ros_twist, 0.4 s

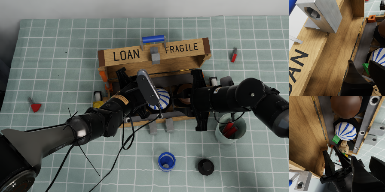R 277 -68 132, 23 59 -77, -93 -9 -35, 23. L 351 18 96, 70 -43 -56, -71 -44 -55, 30. Camera 3 0 849, 38 3 -93, 0 -100 -3

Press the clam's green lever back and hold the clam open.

right_twist: {linear: {x: 0.043, y: 0.019, z: -0.040}, angular: {x: 0.22, y: 0.53, z: -0.74}}
right_gripper: {position: 0.022}
left_twist: {linear: {x: 0.000, y: 0.000, z: 0.000}, angular: {x: 0.00, y: 0.00, z: 0.00}}
left_gripper: {position: 0.030}
